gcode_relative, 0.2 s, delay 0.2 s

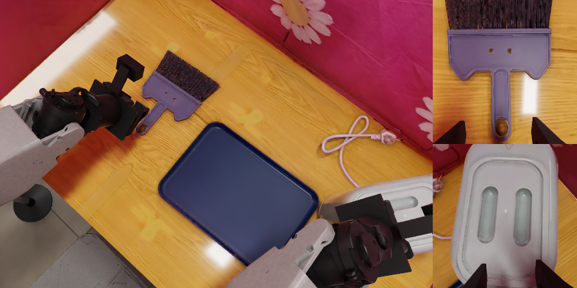R 630 -295 241, 56 -33 -76, -52 -85 -2, 34. L 525 185 118, 55 3 -84, 8 -100 2, 46. Camera 430 -123 819, 20 18 -96, 67 -74 0

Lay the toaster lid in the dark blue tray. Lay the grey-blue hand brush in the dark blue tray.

T1 G91 G1 X8.0 Y-0.5 Z-3.5 A0.6 B0.6 C-1.0 S35.2
T2 G91 G1 X3.9 Y1.6 Z-8.3 A-0.1 B1.3 C0.6 S46.0
